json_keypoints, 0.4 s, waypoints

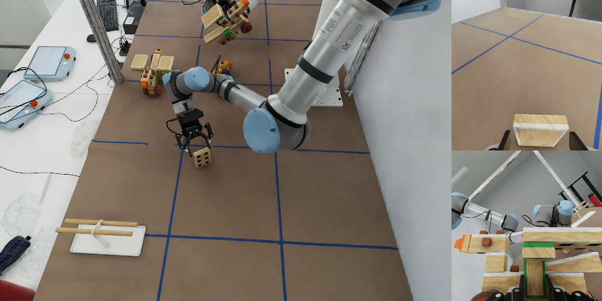R 432 -91 284, -14 99 -5, 77 7 -63, 31. L 514 480 72, -34 62 -71, 87 49 1, 77. Camera 385 1124 1007, 2 -57 -82, -100 -4 0
{"right": {"points": [448.4, -209.3, 290.5, 412.3, -92.5, 300.1, 451.7, -88.8, 267.7]}, "left": {"points": [554.5, 405.2, 156.6, 556.1, 503.3, 72.2, 471.4, 456.3, 71.6]}}

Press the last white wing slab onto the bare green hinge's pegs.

{"right": {"points": [448.8, -209.5, 289.7, 424.4, -91.6, 289.8, 439.8, -90.1, 277.1]}, "left": {"points": [552.3, 409.8, 152.7, 535.8, 498.0, 68.0, 485.9, 470.2, 68.0]}}
